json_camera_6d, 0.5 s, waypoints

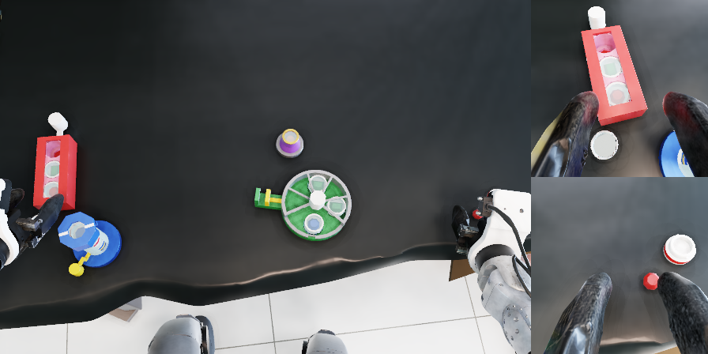R 306 55 712, 12 -47 87, 99 17 -5, 31. L -318 30 675, 13 -52 85, 99 12 -8, 44. Camera 723, 0 -35 -94
{"right": {"position": [0.306, 0.055, 0.712], "rotation": [0.123, -0.864, -0.487, 0.985, 0.166, -0.046], "gripper": 0.031}, "left": {"position": [-0.318, 0.030, 0.675], "rotation": [0.062, -0.848, -0.527, 0.990, 0.121, -0.078], "gripper": 0.044}}

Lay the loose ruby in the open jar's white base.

{"right": {"position": [0.322, 0.061, 0.713], "rotation": [0.177, -0.853, -0.491, 0.964, 0.251, -0.090], "gripper": 0.030}, "left": {"position": [-0.342, 0.078, 0.701], "rotation": [0.082, -0.899, -0.430, 0.992, 0.116, -0.053], "gripper": 0.044}}
